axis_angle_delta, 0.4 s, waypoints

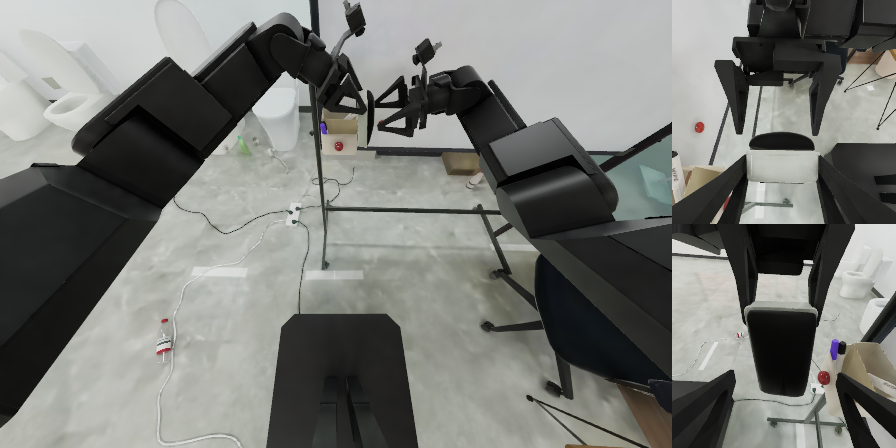R 660 -80 1085, 2 95 -32, 100 0 4, 84. L 653 -28 1116, 0 -82 -57, -100 0 0, 54. Base. Camera 218 26 1337, 50 0 -87, 0 -100 0

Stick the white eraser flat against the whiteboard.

right position: 0.1 3.0 -0.6; rotation: 0.95 -0.16 -0.27 2.7; gripper: 7.9
left position: 0.0 0.0 0.0; rotation: 0.61 -0.24 0.75 0.1; gripper: 4.8
base: 0.0 0.0 0.0
